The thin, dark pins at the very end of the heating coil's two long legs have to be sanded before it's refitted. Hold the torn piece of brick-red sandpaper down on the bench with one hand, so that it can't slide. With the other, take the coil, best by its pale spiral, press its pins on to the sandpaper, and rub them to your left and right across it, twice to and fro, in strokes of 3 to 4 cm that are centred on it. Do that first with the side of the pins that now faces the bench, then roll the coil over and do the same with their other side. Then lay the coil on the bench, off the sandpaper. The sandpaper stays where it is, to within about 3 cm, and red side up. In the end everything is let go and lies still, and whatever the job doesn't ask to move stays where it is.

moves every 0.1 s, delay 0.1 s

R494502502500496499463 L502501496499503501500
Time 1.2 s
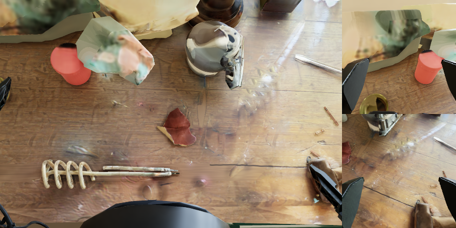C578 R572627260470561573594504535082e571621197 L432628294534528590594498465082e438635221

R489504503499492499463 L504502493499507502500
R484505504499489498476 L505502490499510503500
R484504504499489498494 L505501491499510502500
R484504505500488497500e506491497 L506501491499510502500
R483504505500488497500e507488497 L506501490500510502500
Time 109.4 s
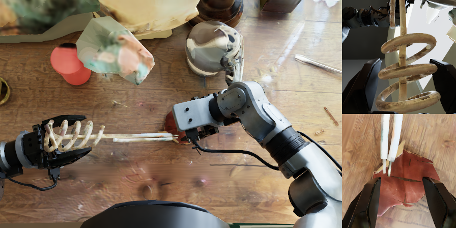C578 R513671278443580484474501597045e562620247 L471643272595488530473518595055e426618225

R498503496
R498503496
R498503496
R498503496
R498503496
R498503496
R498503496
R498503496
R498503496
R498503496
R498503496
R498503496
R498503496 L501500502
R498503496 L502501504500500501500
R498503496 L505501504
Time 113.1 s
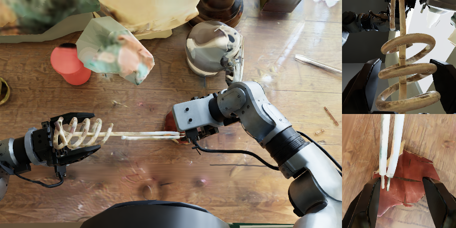C578 R513671278442580484474501597045e562620247 L473643273596492528474518595055e425617227

R498503496 L483499501
R498503496 L486497503500499502500
R498503496 L486497503
R498503496 L489498503
R498503496 L494499503
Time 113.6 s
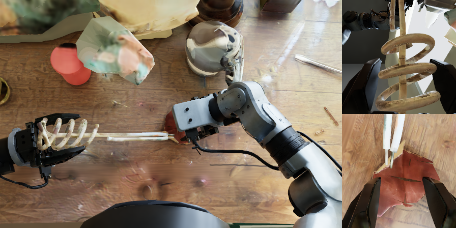C578 R513671278442580484474501597045e562620247 L468642272596493528474518595055e425615227

R498503496 L497499503
R498503496 L497499503
R498503496 L500502501
R498503496 L503504500
R498503496 L503504500
R498503496 L505504499500500502500
R498503496 L507504498
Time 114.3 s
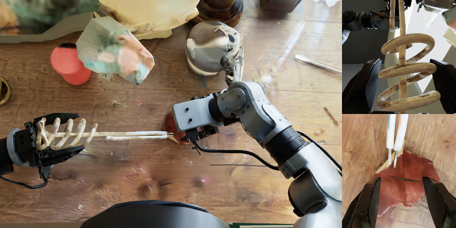C578 R513671278442580484474501597045e562620247 L468643273595493529472518594055e425616227

R498503496 L507504498
R498503496 L507503498
R498503496 L508503499
R498503496 L507502499
R498503496 L505501499
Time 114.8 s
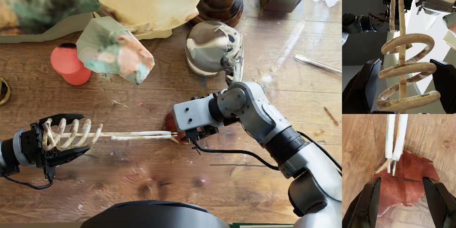C578 R513671278442580484474501597045e562620247 L470644272595495530472518594055e425616227

R498503496 L503501499
R498503496 L502501499
R498503496
R498503496
R498503496
R498503496
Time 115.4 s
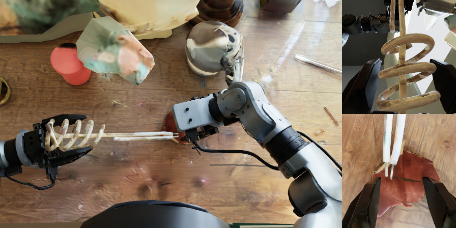C578 R513671278442580484474501597045e562620247 L471644272595495529472518594055e425616227

R498503496
R498503496
R498503496
R498503496
R498503496
R498503496
R498503496 L504500501
R498503496 L508500502500499501500
R498503496 L511500502
R498503496 L512499502
R498503496 L507499502
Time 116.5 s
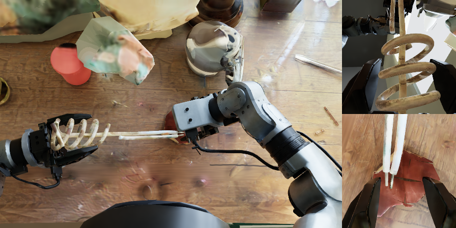C578 R513671278442580484474501597045e562620247 L474644273595496530471517594055e425616227

R498503496 L504499501
R498503496
R498503496
R498503496 L496500500
R498503496 L491500499
R498503496 L483499499500501501500e498494503
R498503496 L477498500e498493502
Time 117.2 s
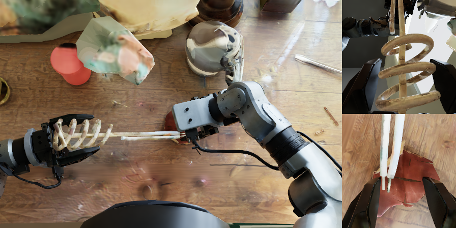C578 R513671278442580484474501597045e561620247 L473645272596496528473518595055e425616228

R498503496 L478497501500499502500
R498503496 L481497501
R498503496 L488497502
R498503496 L493498502
R498503496 L495499502
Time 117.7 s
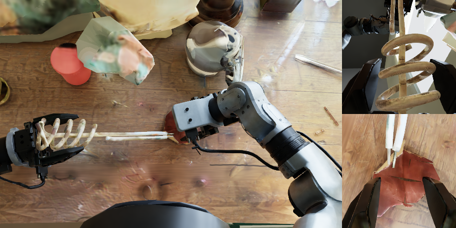C578 R513671278442580484474501597045e561620247 L467644272596498528473517595055e424614228

R498503496 L496499502
R498503496 L499501500500499501500
R498503496 L502503499
R498503496 L506504498
R498503496 L508504497500500502500
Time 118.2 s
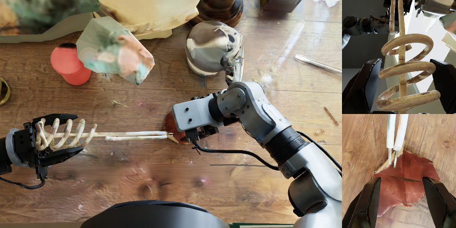C578 R513671278442580484474501597045e561620247 L467644272596498529472517594055e424614228

R498503496 L510504497
R498503496 L510503497
R498503496 L510501500
R498503496 L511501501
R498503496 L512501502
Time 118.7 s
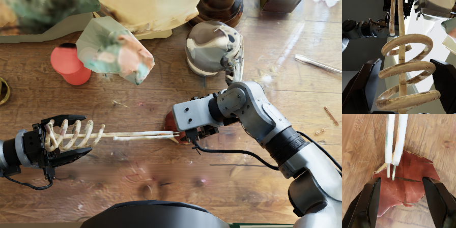C578 R513671278442580484474501597045e561620247 L471645272596500529471517594055e424614228

R498503496 L512501502499501501500
R498503496 L508501501
R498503496 L504501499
R498503496
R498503496
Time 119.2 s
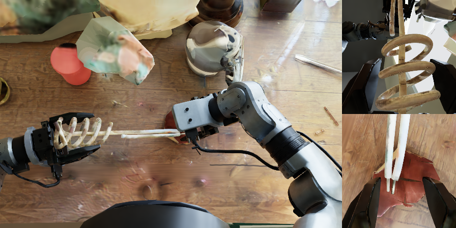C578 R513671278442580484474501597045e561620247 L474645273596500529471517594055e425614229

R498503496 L496500499
R498503496 L491500498
R498503496 L486500498
R498503496 L484500500
R498503496 L486498501500500501500
R498503496 L488498502e499495503
R498503496 L491498502
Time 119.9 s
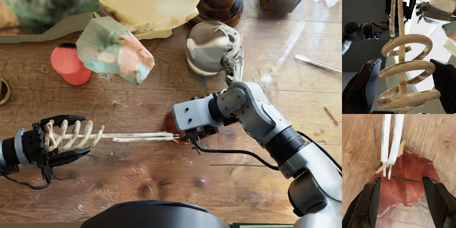C578 R513671278442580484474501597045e561620247 L469646272596502527473518595055e424614229

R498503496 L492498501
R498503496 L491498500
R498503496 L490497501500499502500
R498503496 L492498501
R498503496 L494499501
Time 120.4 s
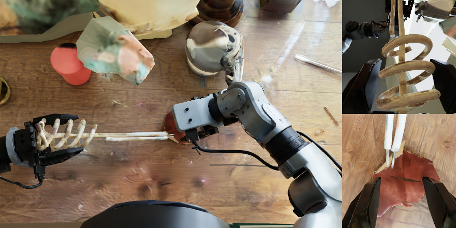C578 R513671278442580484474501597045e561620247 L466645272596503527473517595055e424612229

R498503496 L497500501
R498503496 L498499501
R498503496 L498499501
R498503496 L498499501
R498503496 L498500502
R498503496
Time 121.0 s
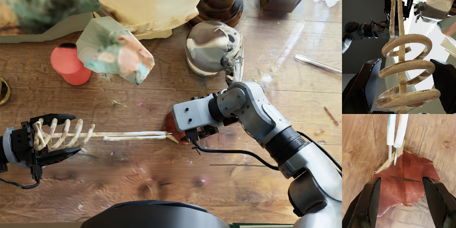C578 R513671278442580484474501597045e561620247 L466645272596503527473518595055e424612229

R498503496
R498503496
R498503496
R498503496
R498503496
R498503496
R498503496 L498497498494496496490
R498503496 L496494497488492492490
R498503496 L495495496483489491490
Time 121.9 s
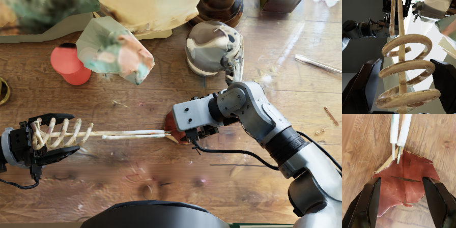C578 R513671278442580484474501597045e561620247 L464644272595502532469524592055e423610228

R498503496 L498497497482489492490
R498502498 L499501497480489494490
R497502499 L500503496478490495490
R497501500 L499503495478490495490
R497500501 L499503495478490494490
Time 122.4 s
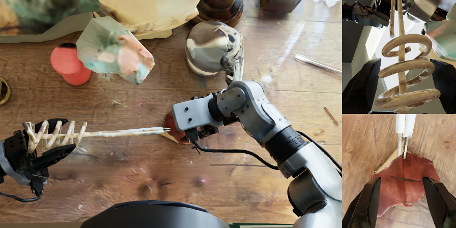C578 R513671278443580483474502597045e561620247 L463644272588506547457550575055e421604225

R496499502 L499505494478490493490
R496498504 L499506494478490493490
R497498503 L498509493478491492490
R498497503 L497510493478491491490
R498496502 L496512492478492490490
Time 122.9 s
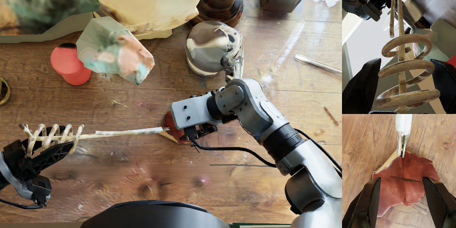C578 R512671278443580482473503596045e560620248 L461646271581513557454574549055e421599224

R498494502 L495513492478492490490
R498492502 L495514491478492489490
R498490502 L496513491478493489490
R498487503 L496512490478493489490
R497484503 L496511490478493490490
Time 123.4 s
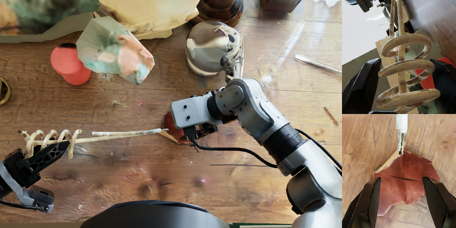C578 R513670278444581482475504597045e561619248 L459651269576519562462591518055e421598224

R497480504502499503500 L496509491480494492490
R497476505502499503500 L497508491481494493490
R498476505502499503500 L499506491483495494490
R498476504 L499505492485496495490
R499476504e508485504 L500504492486497495490
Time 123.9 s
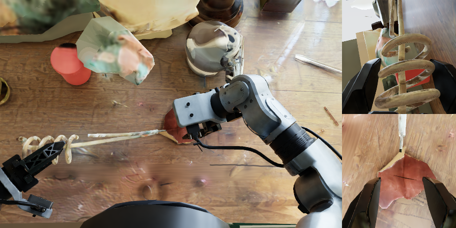C578 R513664278444581482475504597045e563617248 L458654267572528563470595492055e421596224

R500475504e508484504 L499504492486497495490
R500479503 L499504492487497496490
R499480501 L499504492487497496490
R501478503 L498504492487497496490
R503476504 L499504492485497495490
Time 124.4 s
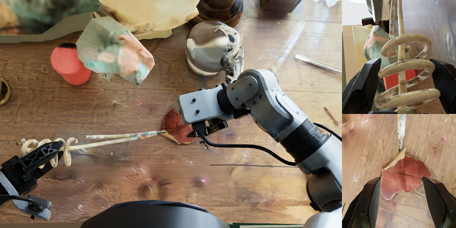C578 R515658278444581482475504597045e566613248 L457655265571535561475594475055e421594224

R501479504 L498504493488497496490
R502480504 L498503493487497496490
R503479504 L497503492486497496490
R505478505e507482501 L497504492484496495490
R502482504502500502500e505484502 L497504492481496494490
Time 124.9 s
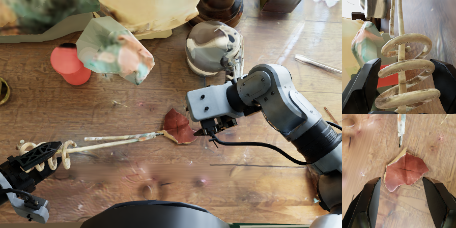C578 R518652279444581482475504597045e568610248 L456656264570542557482588457055e421593225

R499488502 L496504491478495493490
R495493501 L495504491477495493490
R497493504502500502500 L495504492476495492490
R497493505503500502500 L496504492476495492490
R497493505503500502500 L497504491476495491490
